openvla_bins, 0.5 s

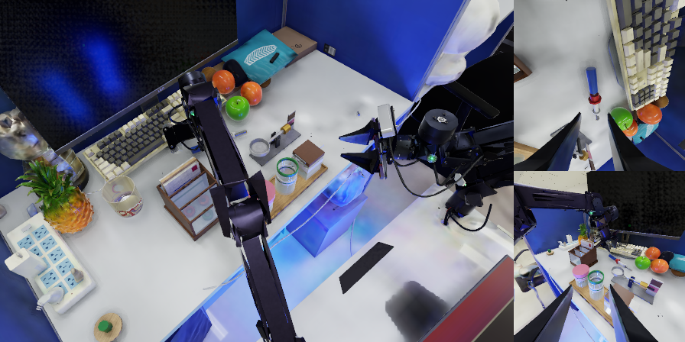R 199 -57 721, -99 -4 11, 10 -82 57, 45. L -140 -100 873, -12 18 98, -37 -92 12, 36. Camera 766, 0 -56 -83

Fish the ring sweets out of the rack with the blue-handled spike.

128 128 128 128 128 128 129 125 131 139 128 124 118 104
